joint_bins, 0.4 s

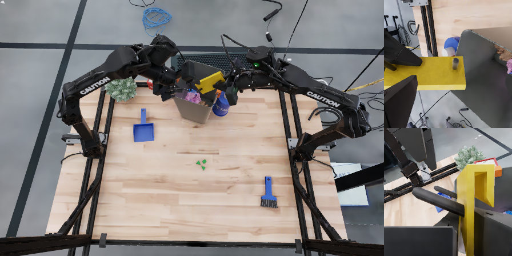R joints -25 81 82 -31 -15 9, 152 -59 341, 15 86 -48, 92 -30 -25, 4. L joints 24 96 115 -64 10 109, 140 41 353, 11 -69 -71, 5 72 -69, 79. Camera -312 22 1031, 40 0 -92, 2 -100 0

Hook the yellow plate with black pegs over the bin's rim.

128 128 128 128 128 128 0 124 132 125 138 123 126 104
